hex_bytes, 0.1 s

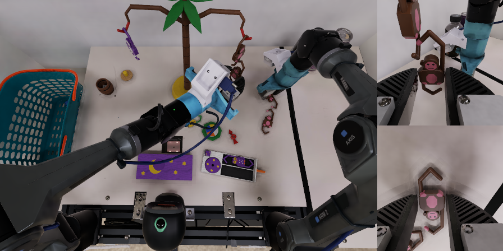R 289 566 282, 0 100 -1, 93 0 38, 34. L 115 403 252, 72 27 63, 66 1 -75, 30. Camera 583, -1 96 28, 100 1 0

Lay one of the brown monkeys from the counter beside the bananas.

800800800800800800BB57FC7F4802800800800B91
